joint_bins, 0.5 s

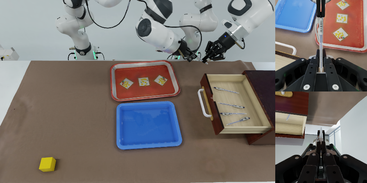R joints 33 22 20 -87 48 133 98, 410 271 293, -20 77 -60, -97 -25 0, 4. L joints -14 -39 18 -147 -30 115 92, 391 343 246, 17 -59 -79, -97 -26 -1, 8. Camera 1049 -38 875, -59 3 -81, 2 100 2

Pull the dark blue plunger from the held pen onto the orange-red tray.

124 121 126 124 131 122 126 0 128 128 128 128 128 128 128 1
